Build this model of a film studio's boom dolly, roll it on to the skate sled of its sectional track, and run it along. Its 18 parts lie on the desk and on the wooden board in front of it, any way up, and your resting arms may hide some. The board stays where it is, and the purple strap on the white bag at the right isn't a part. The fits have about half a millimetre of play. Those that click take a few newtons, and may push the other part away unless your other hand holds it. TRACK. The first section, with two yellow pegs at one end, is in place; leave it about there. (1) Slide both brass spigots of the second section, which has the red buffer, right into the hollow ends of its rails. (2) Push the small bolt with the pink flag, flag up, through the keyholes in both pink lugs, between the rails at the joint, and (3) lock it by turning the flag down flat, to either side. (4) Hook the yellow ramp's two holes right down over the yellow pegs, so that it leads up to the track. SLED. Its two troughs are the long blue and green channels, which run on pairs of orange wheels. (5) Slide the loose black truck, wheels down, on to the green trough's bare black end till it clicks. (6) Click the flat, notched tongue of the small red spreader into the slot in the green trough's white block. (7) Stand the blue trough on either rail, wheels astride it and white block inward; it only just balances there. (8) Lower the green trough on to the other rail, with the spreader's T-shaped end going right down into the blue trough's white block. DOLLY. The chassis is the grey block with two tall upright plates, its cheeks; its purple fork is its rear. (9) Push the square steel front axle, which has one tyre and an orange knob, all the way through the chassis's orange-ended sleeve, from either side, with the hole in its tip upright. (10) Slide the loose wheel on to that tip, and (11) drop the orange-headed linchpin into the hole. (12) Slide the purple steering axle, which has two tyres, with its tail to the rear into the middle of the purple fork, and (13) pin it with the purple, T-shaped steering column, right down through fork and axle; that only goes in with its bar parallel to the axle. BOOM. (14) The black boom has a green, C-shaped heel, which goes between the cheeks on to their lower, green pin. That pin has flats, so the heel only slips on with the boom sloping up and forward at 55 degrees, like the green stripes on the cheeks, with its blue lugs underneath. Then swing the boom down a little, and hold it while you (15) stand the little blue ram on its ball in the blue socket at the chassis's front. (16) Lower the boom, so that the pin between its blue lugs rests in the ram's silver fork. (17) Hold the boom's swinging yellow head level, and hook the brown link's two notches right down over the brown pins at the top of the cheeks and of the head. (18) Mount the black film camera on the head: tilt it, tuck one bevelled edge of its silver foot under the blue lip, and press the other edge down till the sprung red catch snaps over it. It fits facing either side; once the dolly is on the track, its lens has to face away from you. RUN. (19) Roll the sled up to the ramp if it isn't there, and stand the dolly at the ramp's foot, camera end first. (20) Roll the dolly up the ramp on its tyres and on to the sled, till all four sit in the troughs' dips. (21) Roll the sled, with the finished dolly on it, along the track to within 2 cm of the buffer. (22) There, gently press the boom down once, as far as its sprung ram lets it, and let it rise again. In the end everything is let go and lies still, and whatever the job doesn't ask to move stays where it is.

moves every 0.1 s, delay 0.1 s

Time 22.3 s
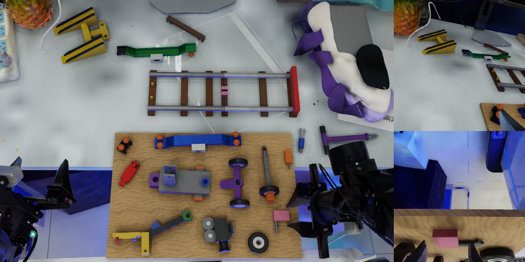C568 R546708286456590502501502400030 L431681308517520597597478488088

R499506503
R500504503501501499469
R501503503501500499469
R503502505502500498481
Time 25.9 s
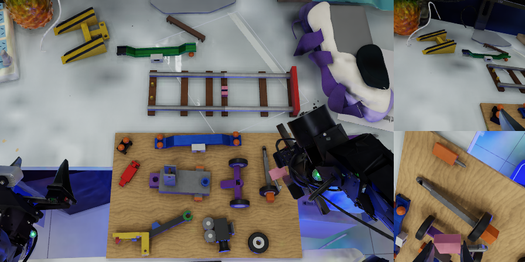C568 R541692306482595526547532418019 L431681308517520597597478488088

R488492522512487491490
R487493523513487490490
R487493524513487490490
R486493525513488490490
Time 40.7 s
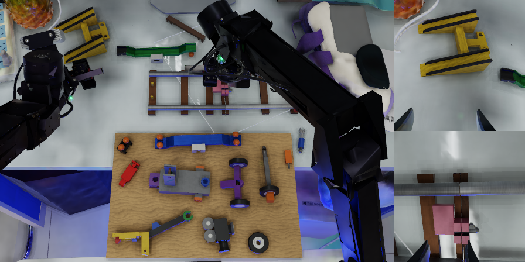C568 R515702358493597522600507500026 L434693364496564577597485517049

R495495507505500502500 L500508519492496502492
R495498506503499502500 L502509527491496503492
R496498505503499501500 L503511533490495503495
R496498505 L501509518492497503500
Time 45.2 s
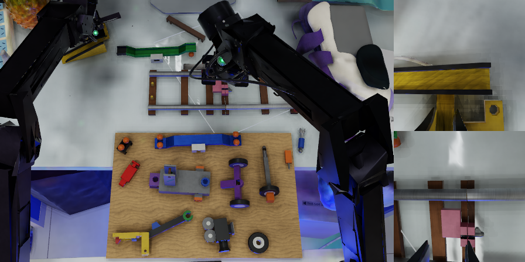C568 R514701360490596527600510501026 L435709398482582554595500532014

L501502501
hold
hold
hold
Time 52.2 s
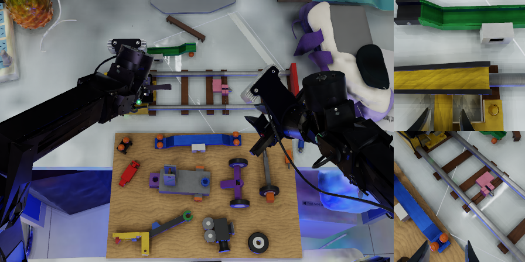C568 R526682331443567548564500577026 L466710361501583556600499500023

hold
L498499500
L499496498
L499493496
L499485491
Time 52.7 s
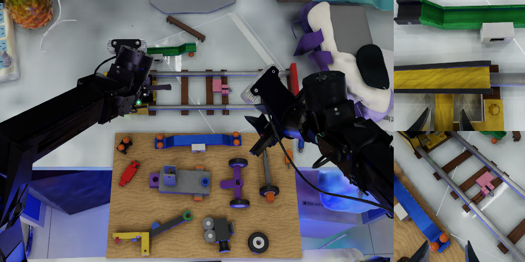C568 R526682331443567548564500577026 L466709361501582557600499500023

L500479488499500501500
L507478502494501501505
L515479517489503500505
L517493523486503499509
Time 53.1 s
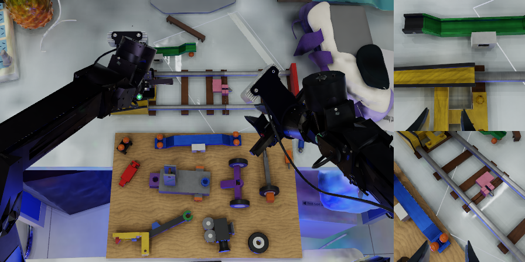C568 R526682331443567548564500577026 L469700362501584555600499500026

L513507518486502500507
L510512514488501501500
L510509511490501500500
L507506507493500500500
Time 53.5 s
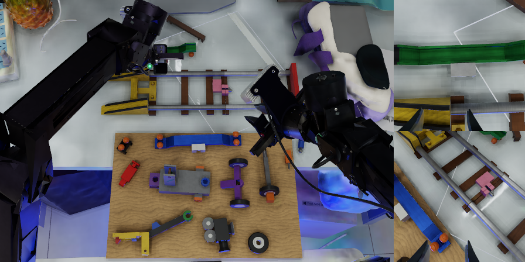C568 R526682331443567548564500577026 L474700371503590543600497498034

L504507505494499499500
L504508504495498499500
L504508503496498499500
L503508502496499499500
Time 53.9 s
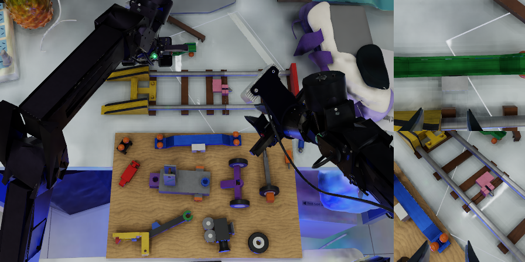C568 R526682331443567548564500577026 L476702374503592538600496500034

L504507503496499499500
L504507503497499499500
L503507502497498499500
L502505501497499499500
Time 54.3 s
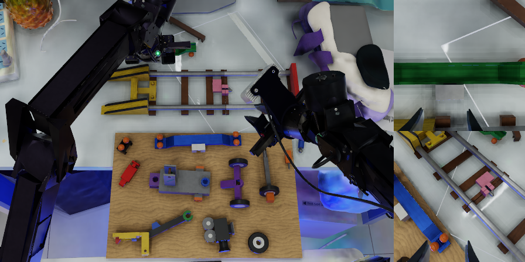C568 R526682331443567548564500577026 L477704376504593536600495502034

L501503499
L500502498
L500502498
L500502498
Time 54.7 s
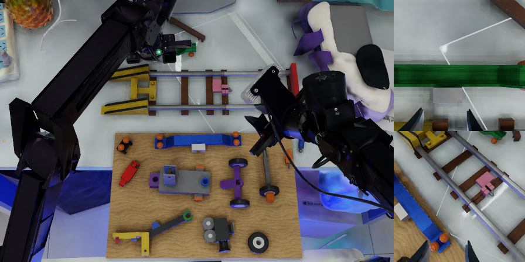C568 R526682331443567548564500577026 L477705377504594535600495503034

L500502498
L499502499
L500502499
hold
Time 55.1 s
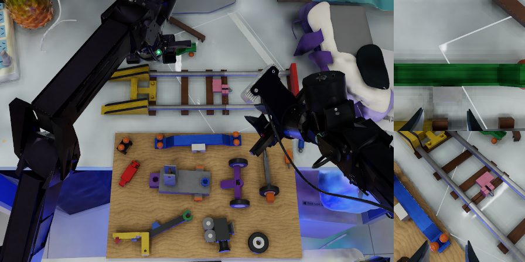C568 R526682331443567548564500577026 L477705376504594534600495503034

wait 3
L501504501
L501508503
L501507503
L501507503
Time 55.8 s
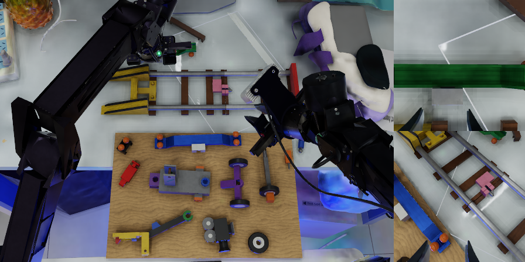C568 R526682331443567548564500577026 L478707377504594533600495503034

L501506504
L500508504
L500508504
L500505504
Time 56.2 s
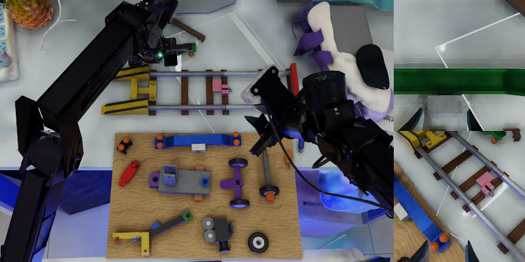C568 R526682331443567548564500577026 L478709377504594533600495503034

L500505504
L500505504501501500500
L500503503501501500466
L500502501501501500466
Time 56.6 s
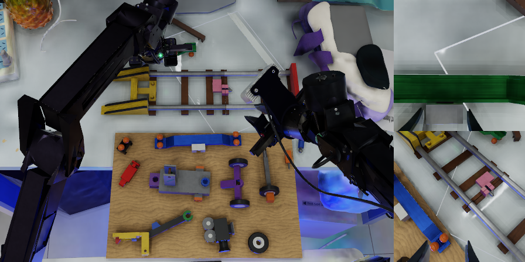C568 R526682331443567548564500577026 L478711379504594534600494503031

L500501500500501500473
L500502500500500500473
L499502500500500500473
hold
hold
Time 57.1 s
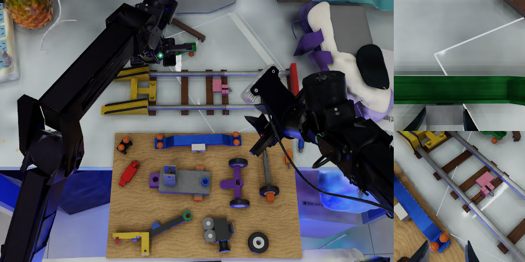C568 R526682331443567548564500577026 L478711379505594535600494503028

hold
hold
R489502498497500499500 L500498500
R479503497495499497500 L500495499
R470506495493498494505 L499487499
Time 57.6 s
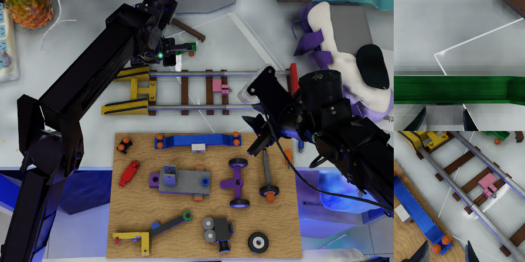C568 R523682331443568546563500578026 L478711379505594535600494503028

R468508494492499493505 L500479499
R468509494492499493500 L500475500
R468509494492499493500 L500477500500497497490
R467509494493498492500 L500481498500495495490
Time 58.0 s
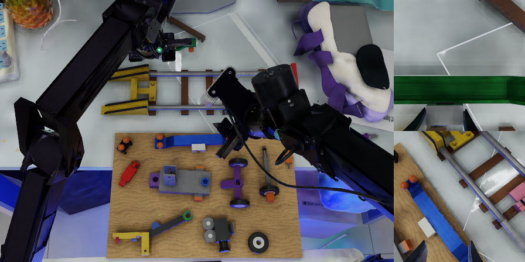C568 R510684329446576537559502581030 L478705378505594534600494503028

R468510494494498492500 L501481499500494494490
R469511494495499493505 L501480499500492491490
R468512494496499493505 L502478500500491489490
R468512495496499493500 L501480500500490489490
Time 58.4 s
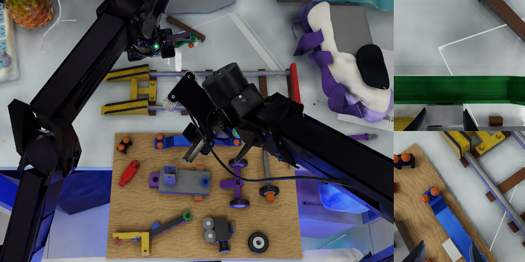C568 R496687326451582530555503583033 L478702377510594532599486510028

R469513495497498493500 L501482501500490489490
R469514495498499494500 L502482500500490488490
R470515495498499494500 L503481501500490488490
R470517496499499496506 L503480501500490488490
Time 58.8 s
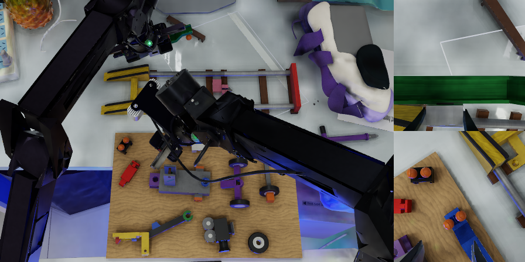C568 R482692323456586525552501586035 L478699376518593531594475522028

R472520496500499498506 L503480501500490488490
R473520497 L503480501499490488490
R476518499502500501500 L503479501499489487490
R479517500502500503500 L503478499498488485490
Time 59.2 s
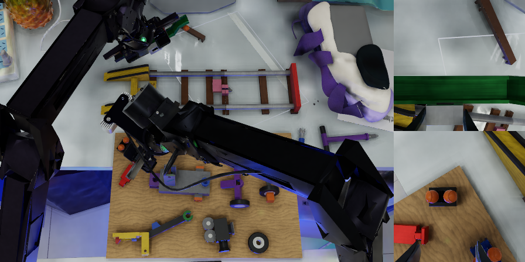C568 R471700321457588523549501587040 L478696375526591531587464535028

R489510502 L503476499497487483490
R496503502 L503475500497487483490
L503475500496488483490
L504475499496488483490
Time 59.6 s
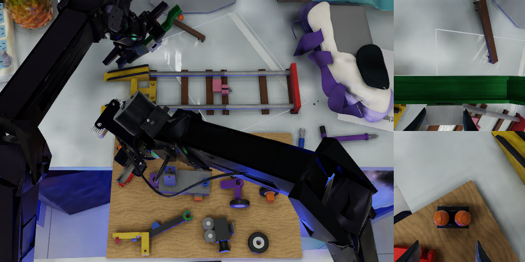C568 R467703321455586523548502587040 L478691374537587531572452550028

L504476498495488483490
R502500501 L504475499495489484490
L504475499495489484490
L503476498494489484490
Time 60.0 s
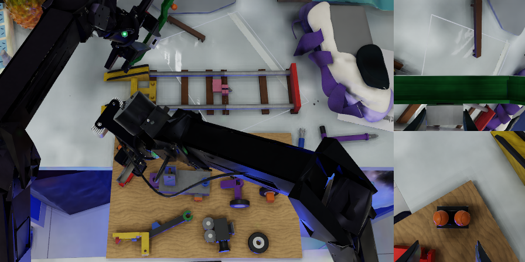C568 R467703321455586524549502587040 L479686373548582531554444563028

L504476498494490483490
L504475499494491483490
L504475499494491484490
L504475498493492484490
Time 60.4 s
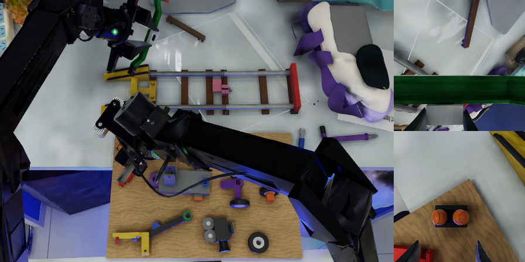C568 R467703321455586524549501587040 L479681372559575531534443575028

L504475497493492484490
L504475497492493484490
L504474497492493484490
L504474497492494484490
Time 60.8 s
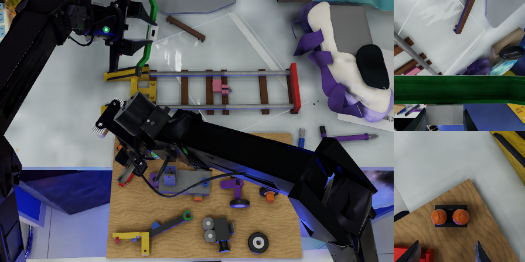C568 R467704321455586524549501587040 L480676371568567530515447583028

L504474497492494484490
L503474497491495484490
L503474496491496485490
L503475496491496485490
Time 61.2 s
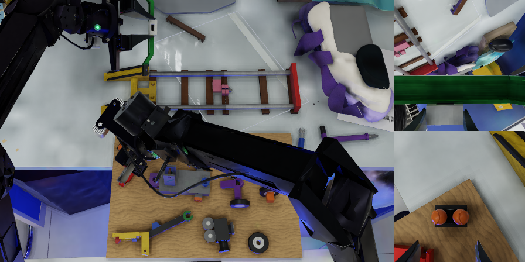C568 R467703321455586524549501587040 L480670370576558529500456590028

L504475495490497485490
L504474495490497485490
L503474495490498485490
L503474495491499486490
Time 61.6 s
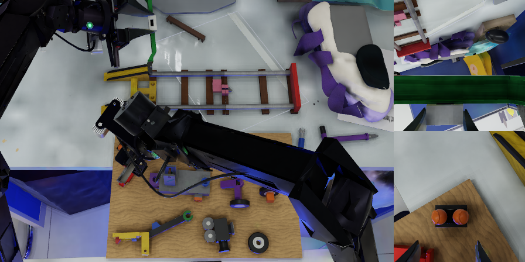C568 R467703321455586524549501587040 L481665369583549526488469594028

L503479496494500490490
L503481496495500492490
L503481496495500492490
L502480496495500491490
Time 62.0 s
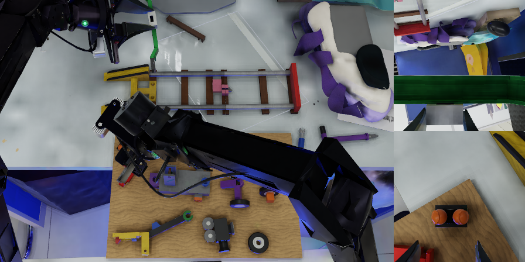C568 R467703321455586524549501587040 L481662368588542524483480597028

L502481496497501492490
L502482496497501493490
L502482496496501493490
L502484496498501494490
